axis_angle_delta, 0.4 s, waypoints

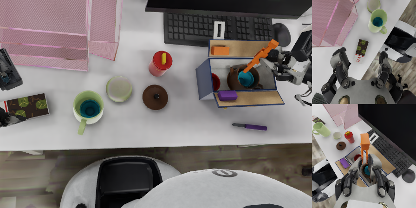R 416 -278 227, 53 66 -54, 78 -63 0, 18. L 299 351 193, 29 -50 -82, -87 -50 0, 88. Camera 151 189 851, 20 -24 -95, -4 -97 24

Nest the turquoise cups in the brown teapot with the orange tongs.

right position: -1.3 5.9 1.0; rotation: -0.04 0.04 1.00 6.4; gripper: 1.6
left position: 0.0 0.0 0.0; rotation: -0.33 -0.69 0.65 0.1; gripper: 8.8
